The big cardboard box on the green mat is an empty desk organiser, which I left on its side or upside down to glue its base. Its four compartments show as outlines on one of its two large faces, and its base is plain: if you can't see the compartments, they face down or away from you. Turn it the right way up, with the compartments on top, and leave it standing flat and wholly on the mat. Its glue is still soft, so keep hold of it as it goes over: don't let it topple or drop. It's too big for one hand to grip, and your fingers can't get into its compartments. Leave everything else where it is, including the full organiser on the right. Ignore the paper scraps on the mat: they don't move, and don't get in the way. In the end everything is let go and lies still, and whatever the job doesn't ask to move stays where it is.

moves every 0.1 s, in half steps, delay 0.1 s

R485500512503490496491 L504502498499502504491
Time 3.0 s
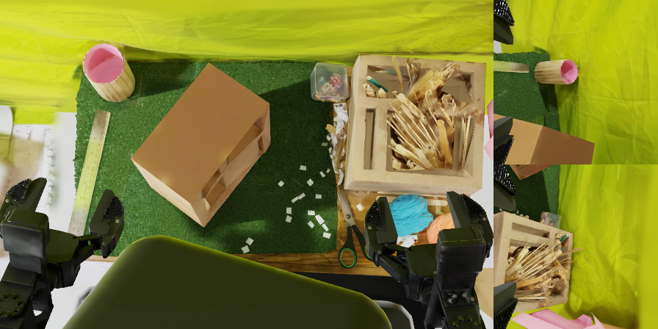C580 R558762287493556583600500508082e570679164 L443765291515558580598500482083e421678170

R473502524505480489491 L509502495499504508491
R460502535506472487480e557516539 L515500494499506512480e471494508
R455502540508468485483e564518548 L519502490499506512483e465494510
R453502540510466485477 L523502489498508512476
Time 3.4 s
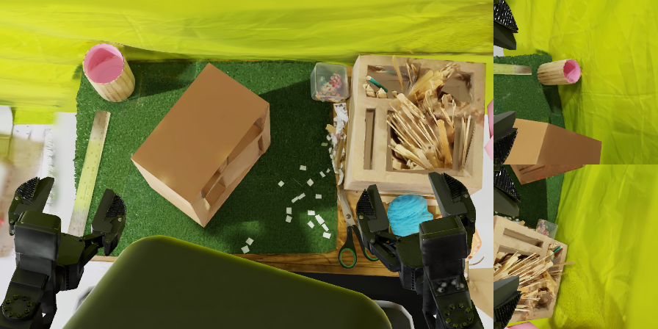C580 R552763293483553583596489526065e577681169 L445766289512560579598507479065e418677171

R450502536508468485483 L523502491498508512483
R456504536508468483477 L521500493499508512477
R458502535508466485483 L519500492500506514484
R462502533508466485477 L519500492500506514477e485502510
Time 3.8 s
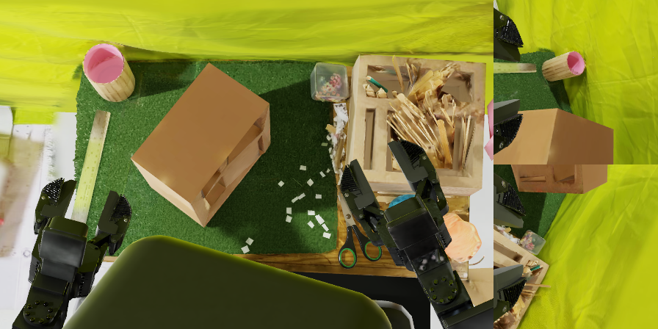C580 R542763301469551580585477547040e584685179 L448768287509563577595517474040e416677172

R462502533510468483484 L521500493499506512483e483502512
R463502531510468483477 L521500493499508512477
R463502531508466485484 L521500493499508512484
R467502530508466485477 L519500494498508514477
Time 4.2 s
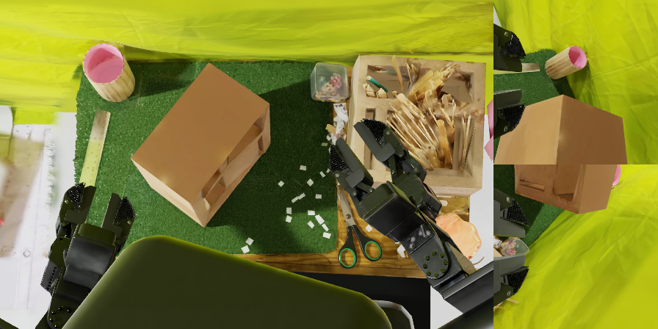C580 R535764307457551575568464564016e589687189 L452769284507565576592526470016e414678173

R469502528510468483484 L519498494498506514484
R471502526510468483492 L522498495499506512492
R471502524508466485500 L521500493499506512500
R475502525508466483500 L519500494499506512500
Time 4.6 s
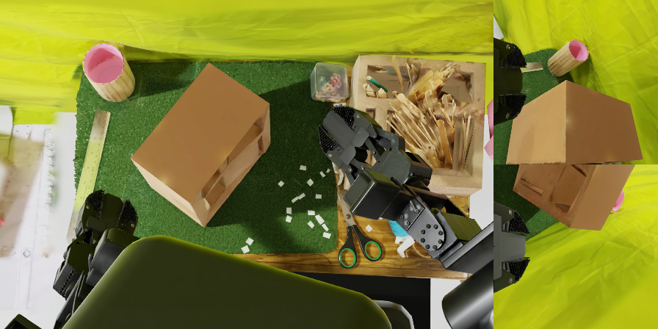C580 R528764312445552566545452575000e593688200 L455769282503567574587535465000e415679174

R477502523510468483500 L521500493499506512500
R476500521510468483500 L521500493500506514500
R478504519508468483500 L521498493499506512500
R480502521508468485500 L522498495499508512500
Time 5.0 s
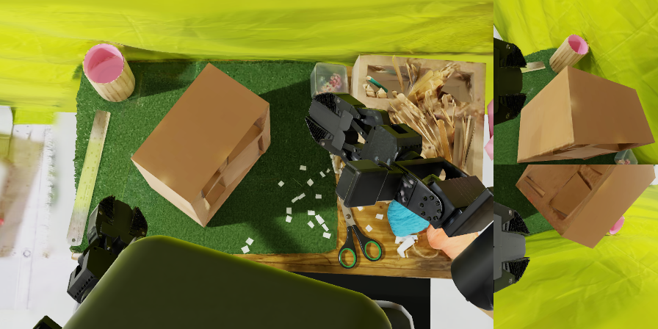C580 R523764316438555555520443580000e595688212 L458770280500568574581543461000e417680175

R482502518510468483500 L520500496500508514500
R486502518510466483500 L521500493499506512500
R484500516508466483500 L521502491499506512500
R490502515508468483500 L519504490498506514500
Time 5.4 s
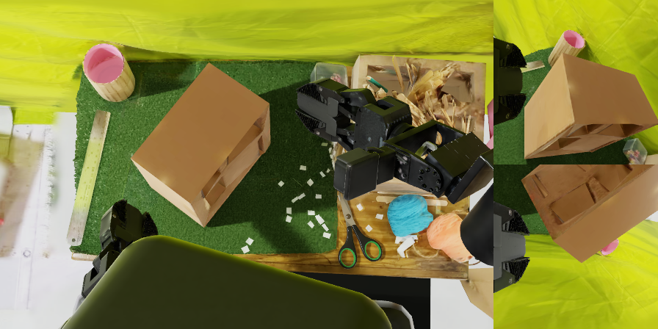C580 R520765319432560543493437577000e596688223 L462770279497568573574551456000e418682177

R488502514510468485500 L517506490498506514500
R491504511510468483500 L519506490498506512500e504514518
R489500511508468483500 L519506490498506514500e502514520
R489498509508468483500 L519506492498508514500
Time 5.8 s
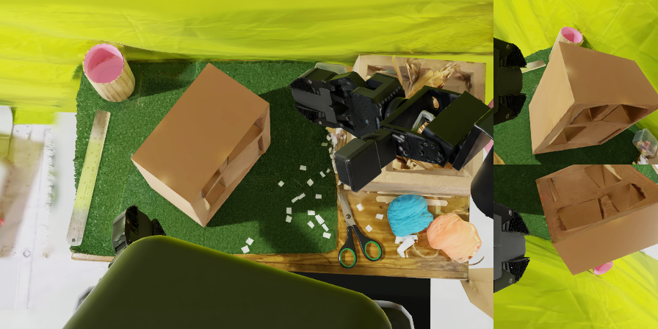C580 R518765321431566531467435568000e595686234 L465771277492569572567557453000e420685179

R491500509510468483500 L519506490498508512500
R495500505505480491500 L511504493499504508500
R497500504503484494500 L511504495499504506500
R498504500505478489500 L511504493499504510500
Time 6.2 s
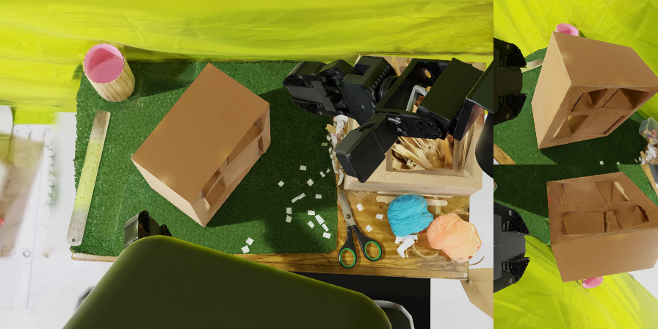C580 R517766322433571522451435558000e594683243 L467772275490569572561561450000e422687182

R495500505507480489500 L513504492499504508500
R497498504507480489500 L513504492499504508500
R496500499505476489500 L509504495499504510500
R498500502505478489500 L513504494499504510500e504512520
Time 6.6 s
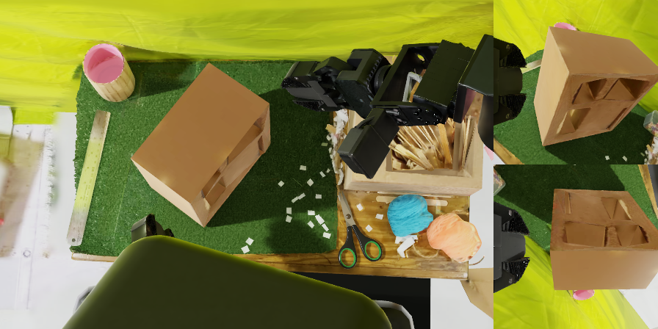C580 R516766322436575514437437546000e592681248 L469772274488568572555565447000e424688183

R500500504503490494500 L508502497499502506500e498508516
L504502500
hold
hold
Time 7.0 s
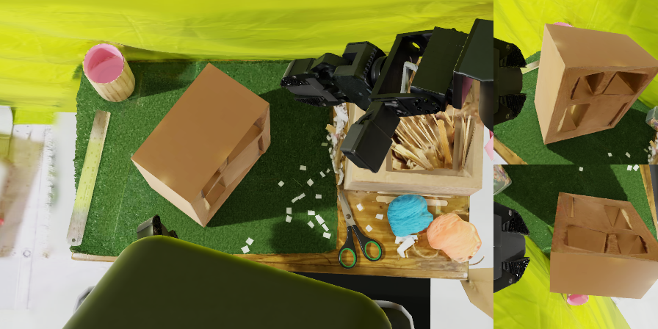C580 R516765322437577512433438542000e590680252 L470773273486568572553566447000e425690186

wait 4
R482522502 L503506510
R464542504 L506512519
R456548503 L510514529
R463548509 L510512529
R481528506 L507506521
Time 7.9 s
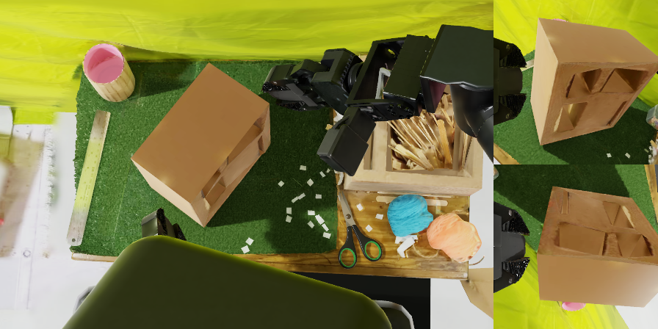C580 R508775323437577512433438542000e583682255 L472775278486569571552566446000e426692189

R484520504 L506506517
R483524506 L508508519e501510524
R477516497 L511502523e501512528
R487506490 L513496525
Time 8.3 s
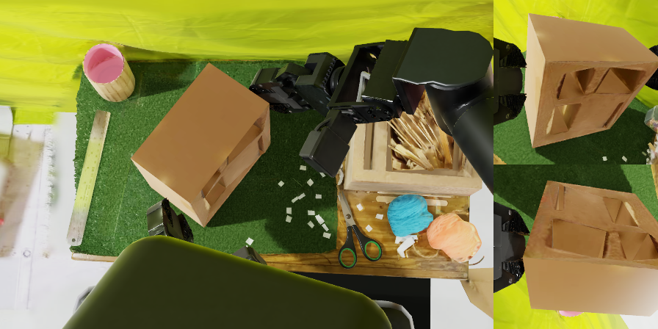C580 R504779323437577512433439542000e578683257 L473776281486569571553566447000e428694192

R488500485 L515496520
R485498480 L517496520
R485498478 L518494518
R483496478497496504500 L516488514
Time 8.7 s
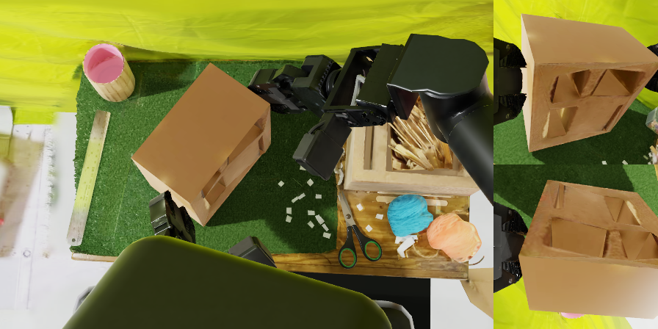C580 R505779323439578515433439543000e579684255 L473777283485569570551567446000e429695195

R481494478497494504500 L516484512
R481480480497494504500 L516472514503500496500e490502513
R479468480499494504500 L516458516503500496500e488502514
R480476486 L515462522507502495500
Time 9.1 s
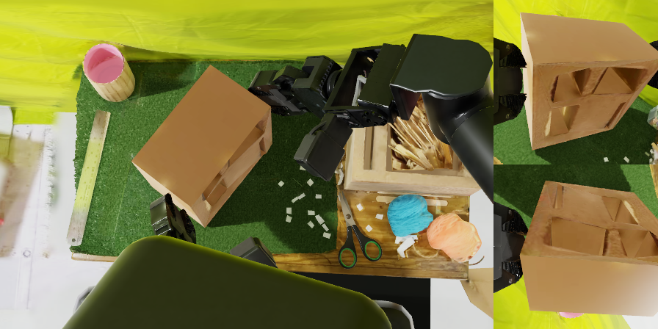C580 R505776322439578514433439543000e580684254 L473775282484570569551566445000e428695196

R480490484 L515476520507502495500
R482496482 L514482518505500495500
R482496482 L514482518505500495500
R482496482 L514482518505500495500
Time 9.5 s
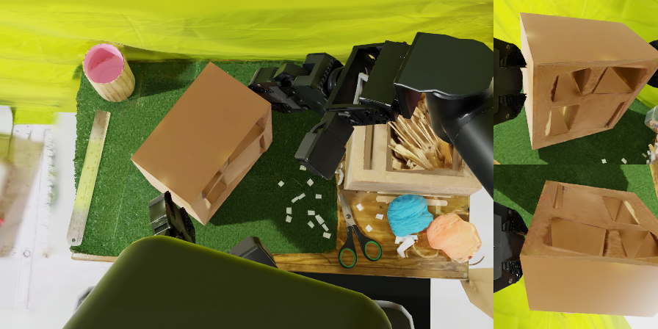C580 R505776323439578514433439542000e581684254 L474775282485570570551566445000e427695197

R482496482 L514480518505500495500
R482496482 L514480518505500495500
R482496482 L515482520507500495500
R482496482 L515482520507500495500
R482496482 L513482521505500495500
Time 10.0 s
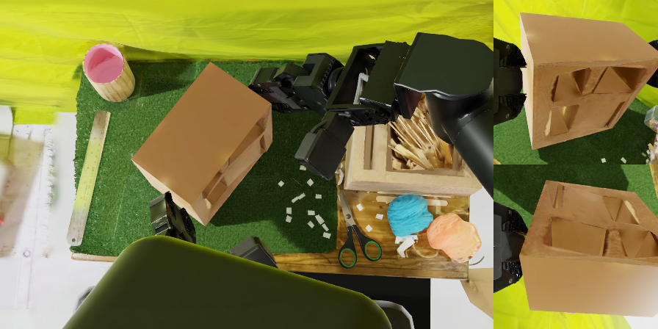C580 R505776323439578514433439542000e581684254 L474774282485570570551566445000e427695197

R480496482497496504500 L512482519505500495500
R480496482497496504500 L512482519505500495500
R480496482 L512482519507500495500
R478494483499496504500 L512482519505500495500
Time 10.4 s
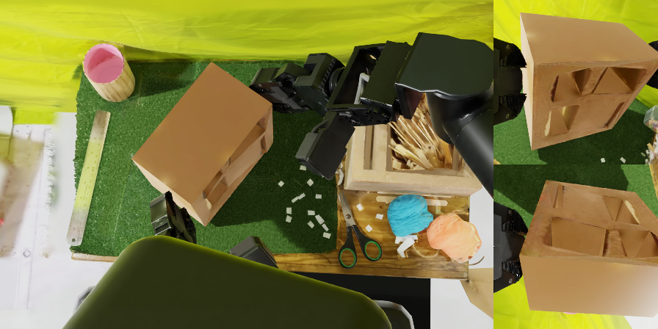C580 R505776323439578514433439543000e581684254 L474774282485570570551566444000e427695197

R478494483499496504500 L512482519505500495500
R480496482499496504500 L512482519505498495500
R482496482499496504500 L515482520507498495500
R482496482497494504500 L513482521507500495500
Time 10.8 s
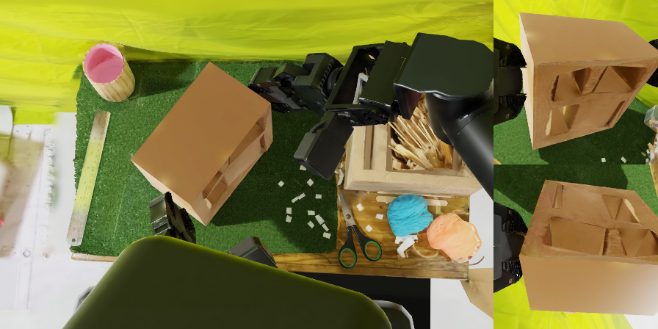C580 R505775323439578515433439543000e581684254 L474774282485570570551566445000e427695197

R479498480497494504500 L512484519505500495500
R477496481499496504500 L512484517505500495500
R478494483 L512484517505500495500
R479496480499494504500 L512484517505500495500
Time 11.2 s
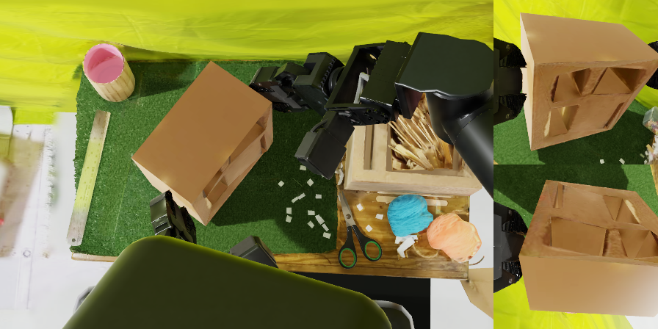C580 R505775323439578515433439543000e581684254 L474774282485570570551566445000e427695197

R479498480497494504500 L512484517505500495500
R479498480496494502500 L512484517505500495500
R478496483499496504500 L512484517505500495500
R476494483499496504500 L514484516505500495500
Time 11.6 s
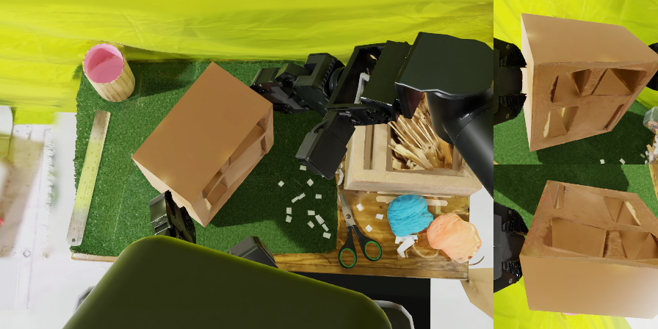C580 R505776323439578514433439543000e581684254 L474774282485570570551566445000e427695197

R479496480499494504500 L514484516505500495500
R479496480499494504500 L514484516505500495500
R481496480497494504500 L514484516505500495500
R481496480497494504500 L514484516505500495500
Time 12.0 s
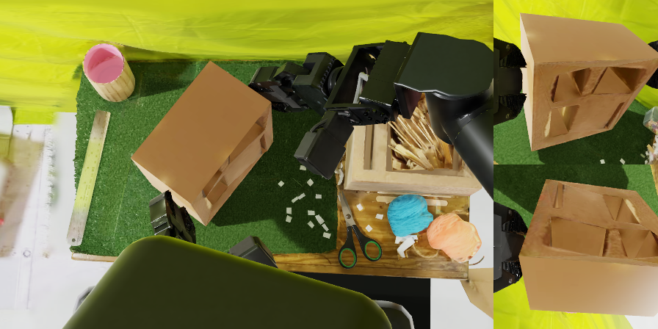C580 R505775323439578514433439543000e581684254 L474774282485570570551566445000e427695197

R479496480499496504500 L514484516505500495500
R478496483 L514484516505500495500
R479498480499496504500 L514484516505500495500
R481498480496494502500 L514484516505500495500
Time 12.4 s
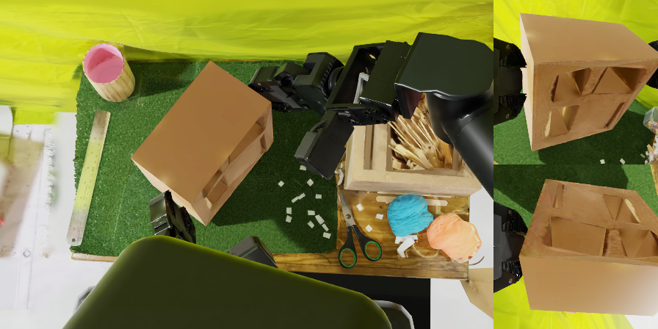C580 R505775323439577515433439543000e581684254 L474774282485570570551566445000e427695197

R479496480496494502500 L514484516505500495500
R478496483499494504500 L514484516505500495500
R478494483499496506500 L514484516505500495500
R478496483499496504500 L514484516505500495500
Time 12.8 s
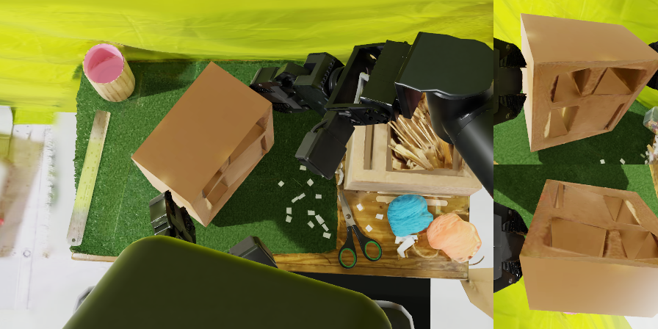C580 R505776323439578514433439543000e581684254 L474774282485570570551566445000e427695197

R480496482499496504500 L514484516505500495500
R479496480499494504500 L514484516505500495500
R479496480497494504500 L514484516505500495500
R479496480497494504500 L514484516505500495500
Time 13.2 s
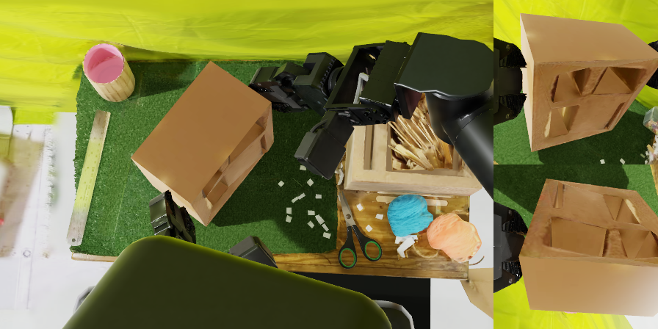C580 R505776323439578514433439543000e581684254 L474774282485570570551566445000e427695197

R478496483499496504500 L514484516505500495500
R478496483 L514484516505500495500
R479496480499496504500 L514484516505500495500
R481496480499494504500 L514484516505500495500
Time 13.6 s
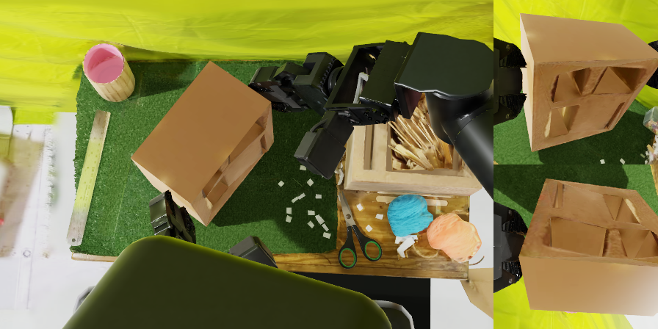C580 R505775323439578515433439543000e581684254 L474774282485570570551566445000e427695197

R479498480497494504500 L514484516505500495500
R479498480496494502500 L514484516505500495500
R478496483499496504500 L514484516505500495500
R476494483499496504500 L514484516505500495500
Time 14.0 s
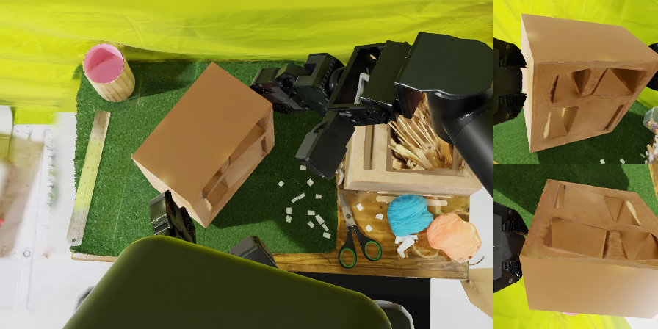C580 R505776323439578514433439543000e581684254 L474774282485570570551566445000e427695197

R479496480499496504500 L514484516505500495500
R479496480499494504500 L514484516505500495500
R479496480497494504500 L514484516505500495500
R479496480497494504500 L514484516505500495500
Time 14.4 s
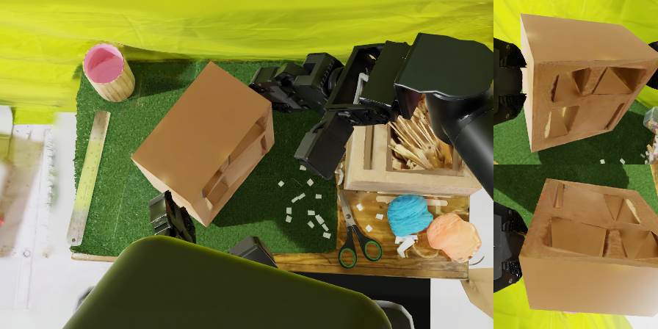C580 R505776323439578514433439543000e581684253 L474774282485570570551566445000e427695197

R478496483499496504500 L514484516505500495500
R478496483499496504500 L514484516505500495500
R478496483499494504500 L514484516505500495500
R479496480499494504500 L514484516505500495500
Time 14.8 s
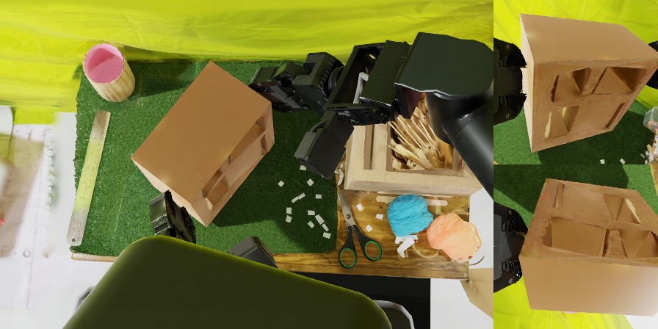C580 R505775323439578514433439543000e582684253 L474774282485570570551566445000e427695197

R479496480499494504500 L514484516505500495500
R480496482499496504500 L514484516505500495500
R487496473499504504500 L510484519505508495500
R494496467499512504500 L506486519505516495500
R503496455499522504500 L499484524508528497500
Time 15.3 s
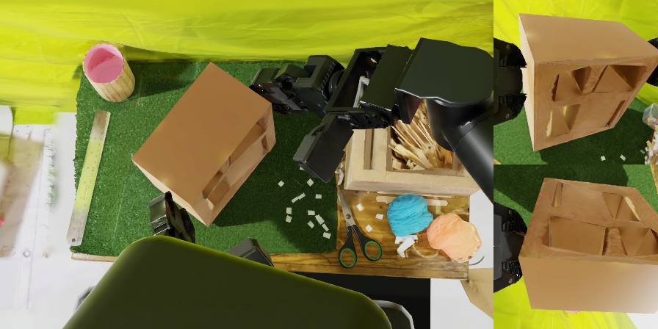C580 R506776321440578518436439546000e584686247 L473775282489570570548565442000e421694198

R504492451501530506500 L499482526508536497500
R503492443501532506500 L497482527508538497500
R501492443501534506500 L501482526507538495500
R497492444501534506500 L503482526507538495500
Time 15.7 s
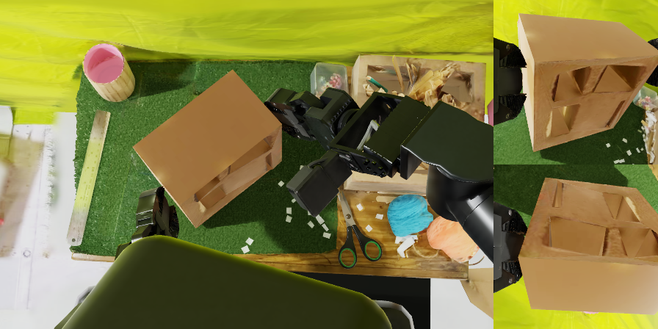C580 R512775314447577535450438561000e591689229 L470775284508569572531566432000e405689205

R497492444501532506500 L505484526507538495500
R495494444501532506500 L509486527507538495500
R493498442501532506500 L509490527506538497500
R485500441501532506500 L507494525506538497500
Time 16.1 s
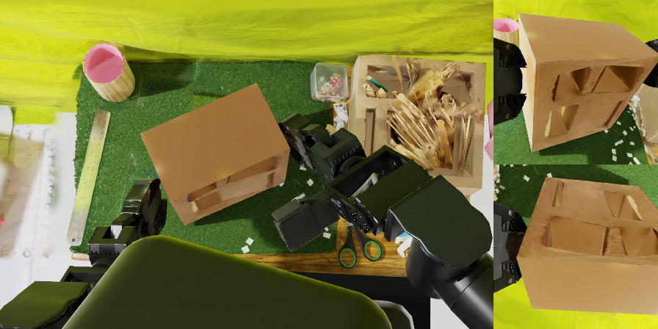C580 R516776306458576549468437570000e590691212 L468775288527568568513567427000e392681214

R483500444501534506500 L509496527505538495500
R478496452501526508500 L513494523506532497500
R477496461499520506500 L514490518506526497500
R481504480500510504500 L519498506501516494500
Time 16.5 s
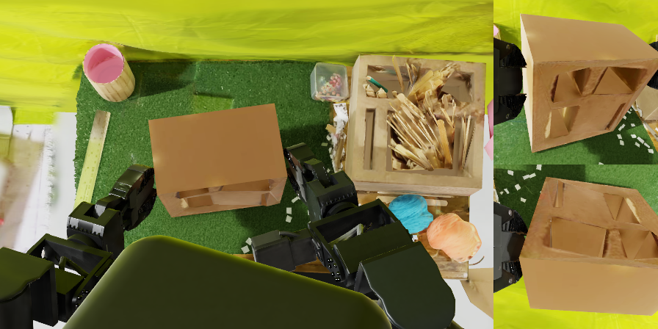C580 R518777298470575558484436575000e585693200 L467776292541567562496569428000e387676220

R481510490501500506500 L512508502501506496500
R489512495499496504500 L512506499
R498506498 L508502499
R510500501 L492500497
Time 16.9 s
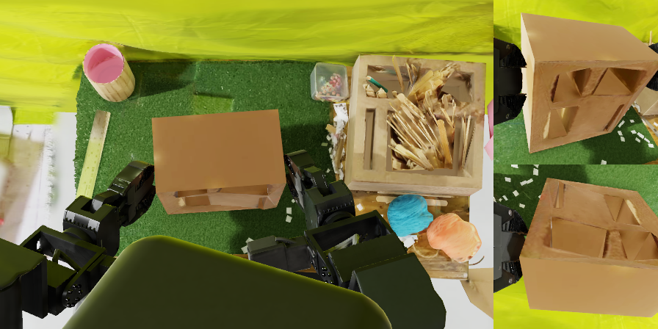C580 R517779297468575558486436575000e584693198 L466778293543566561495570428000e386675222

R524500501 L479498495
R521506507510498503500 L480504500508498501500
R509514509519498504500 L490514503515494504500
R504528500523498505500 L502522498519492506500
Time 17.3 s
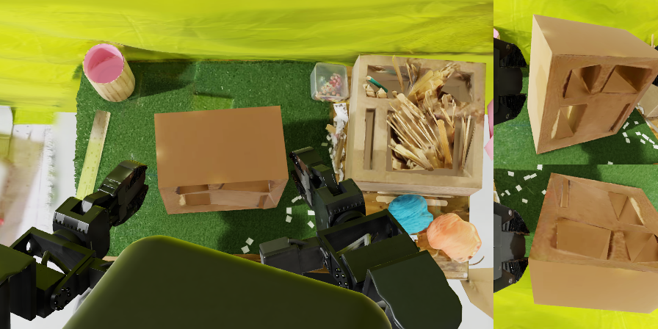C580 R520779298466569563486430570000e586692198 L463779294542562566496574433000e387676221

R500532500527496507500 L501526496523492507500
R500536496527496505500 L501530496523494507500
R502534500527496505500 L501530496523494507500
R500532502525496505500 L500526498523492507500
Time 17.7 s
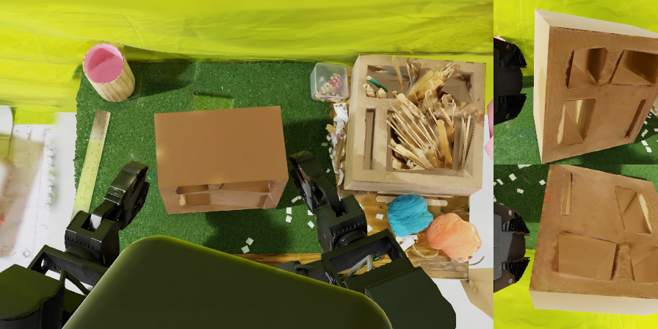C580 R519784299460552576489415552000e583693199 L462783295535551579495585447000e394683218

R502530504521496503500 L501522496519494506500
R500524502517496504500 L501518496515496504500
R502514502508498501500 L502512498506498503500
R502512502508500501500 L502512498506498503500
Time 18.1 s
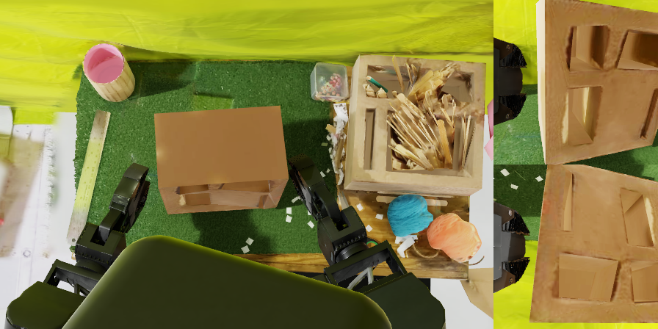C580 R519789299458542580490410542000e578696203 L462787295531543585494590456000e402689216

R499510504512498502500 L502510500510496503500
R498518502512498502500 L502512500513496504500
R502518504514498502500 L502512500513496504500
R500512502508498501500 L502510500506498501500
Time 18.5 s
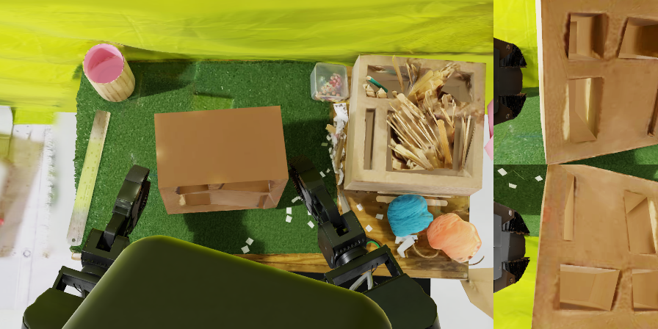C580 R519790300456531584493405531000e575697206 L462789295527537589493593464000e407692215

R504508501 L502502500
hold
hold
L502498502
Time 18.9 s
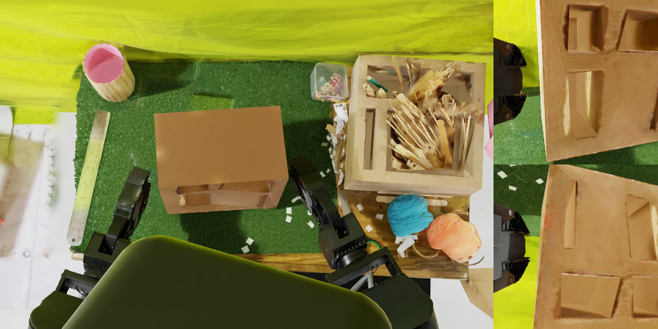C580 R519791300455531584492405531000e572698209 L462790295527536589493593465000e409693215

L502498502
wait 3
R492512501496500502500 L510508503498500502500
R484524502492500503500 L521518503497500504500
R480516500 L525512503
R482504498 L522506501
R479502497 L520504502
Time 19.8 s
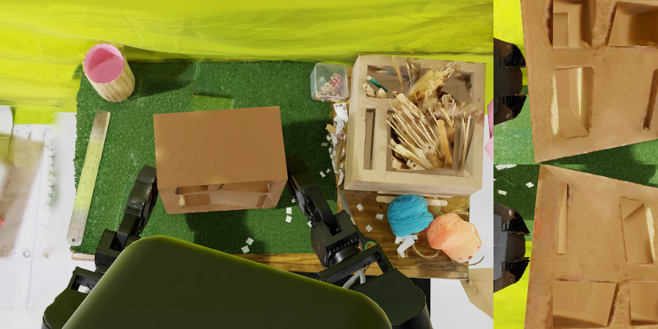C580 R517794300456533583493406534000e570699210 L466792296526538589491593463000e412694215

R473500495 L524502501
R473498493 L526500499
R475494491 L526496497
R475490491 L526492495
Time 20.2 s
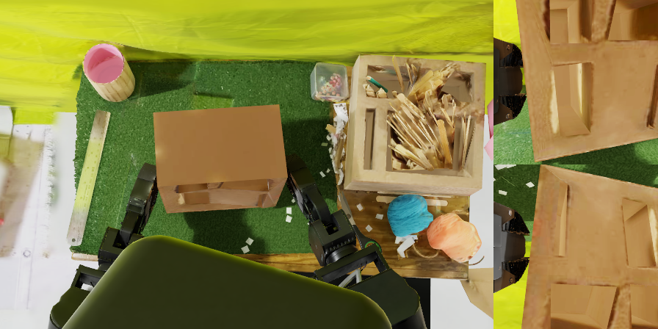C580 R516794301457534584492406534000e570699210 L465792296524538589490592463000e413695216

R475478491e519496494 L526478495
R477466493e529492488 L528466495499502494500
R475474493502494504500 L526474495499502494500
R475486493501496506500 L526486495499504494500
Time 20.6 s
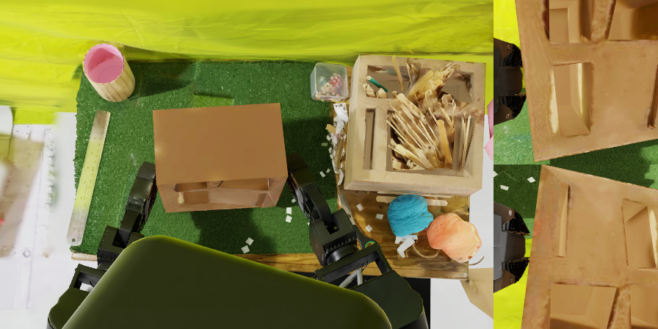C580 R516791301457534584492406534000e573698209 L465789296523539589490592462000e411694215

R475494491 L526490497501504496500
R477494491 L526490497501504496500
R477492491 L528490495501504494500
R477494493 L528492495501504494500
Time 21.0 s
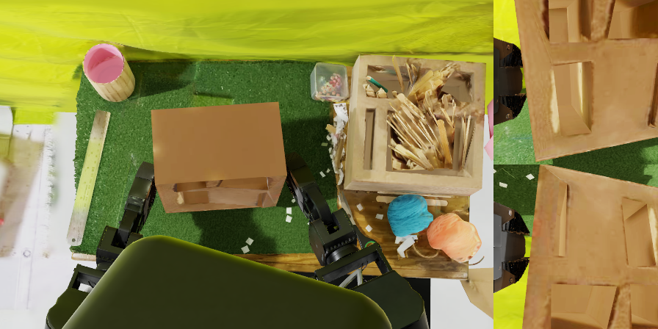C580 R516791301457534584493406534000e573698209 L465789296524539589489592463000e411693215

R477494493 L528492495499504494500
R475494493 L526492495
R475492493 L526492495
R475492493 L526492495
